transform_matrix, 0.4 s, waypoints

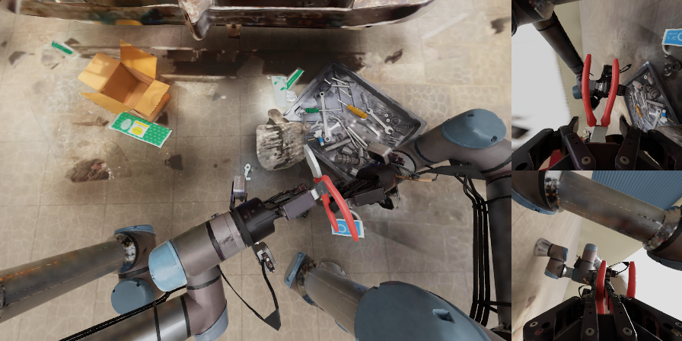R 307 -205 389, -50 85 18, -16 -29 94, 19. L 341 -152 430, 49 -85 -17, 3 22 -98, 73. Camera 309 -42 814, 16 3 -99, 5 -100 -2
right matrix: -0.853 -0.163 -0.495 0.307 -0.438 -0.291 0.851 -0.205 -0.282 0.943 0.177 0.389; gripper: 0.019
left matrix: -0.869 0.026 0.494 0.341 -0.478 0.216 -0.852 -0.152 -0.129 -0.976 -0.175 0.430; gripper: 0.073

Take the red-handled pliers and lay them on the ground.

right matrix: -0.855 -0.161 -0.493 0.303 -0.436 -0.292 0.851 -0.199 -0.281 0.943 0.180 0.389; gripper: 0.000
left matrix: -0.869 0.027 0.494 0.344 -0.477 0.216 -0.852 -0.157 -0.130 -0.976 -0.175 0.428; gripper: 0.074
